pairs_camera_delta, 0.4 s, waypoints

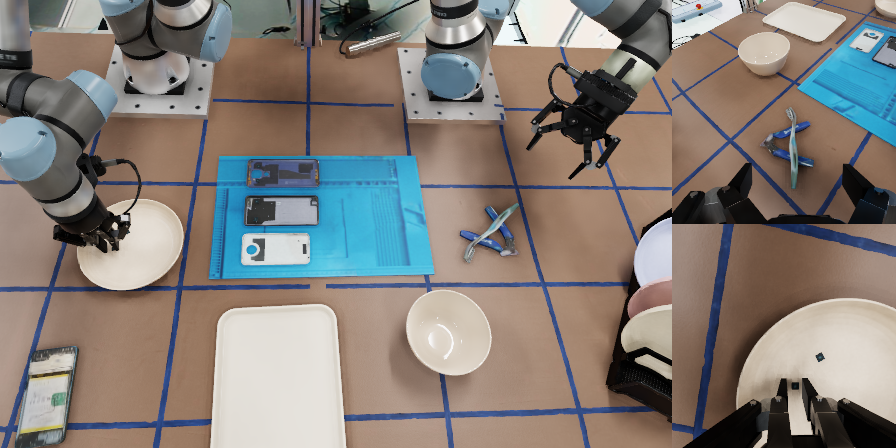R -443 41 849, -6 48 88, 97 -19 17, 17. L 404 -111 831, -49 76 43, -68 -64 35, 88. Camera 814, 7 -48 -88

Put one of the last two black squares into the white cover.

R: position x=+0 y=+1 z=+3 rotation rx=+0.1 ry=+0.1 rz=+0.0 grip=-17 | L: position x=+0 y=+0 z=+0 grip=+1
